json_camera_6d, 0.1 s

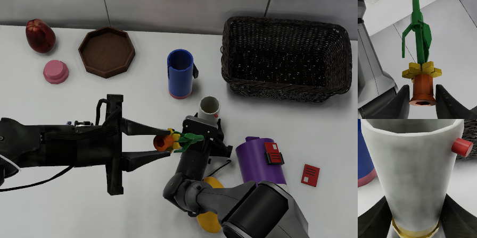R 65 6 1005, 27 -65 71, 96 27 -11, 48. L -28 35 647, 91 -3 41, 1 -99 -10, 24. Camera 951, 0 -41 -91
{"right": {"position": [0.065, 0.006, 1.005], "rotation": [0.115, -0.714, -0.691, 0.957, 0.265, -0.114], "gripper": 0.048}, "left": {"position": [-0.028, 0.035, 0.647], "rotation": [-0.409, -0.097, 0.907, 0.014, -0.995, -0.100], "gripper": 0.024}}

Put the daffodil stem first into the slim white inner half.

{"right": {"position": [0.066, 0.006, 1.003], "rotation": [0.118, -0.713, -0.691, 0.957, 0.267, -0.113], "gripper": 0.037}, "left": {"position": [-0.028, 0.035, 0.648], "rotation": [-0.410, -0.096, 0.907, 0.013, -0.995, -0.099], "gripper": 0.014}}
